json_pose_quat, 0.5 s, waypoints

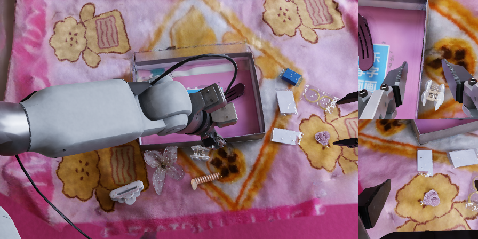R 472 -250 132, 11 61 -79, 99 -17 0, 99. L 458 5 88, 16 -39 -91, -95 -30 -4, 41. Camera 94 94 1064, 38 1 -93, 2 -100 0
{"right": {"position": [0.472, -0.250, 0.132], "rotation": [0.210, -0.724, -0.608, -0.249], "gripper": 0.099}, "left": {"position": [0.458, 0.005, 0.088], "rotation": [0.110, 0.784, -0.583, 0.184], "gripper": 0.041}}

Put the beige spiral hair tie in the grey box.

{"right": {"position": [0.472, -0.250, 0.131], "gripper": 0.100}, "left": {"position": [0.373, 0.035, 0.067], "rotation": [0.126, 0.790, -0.574, 0.175], "gripper": 0.036}}
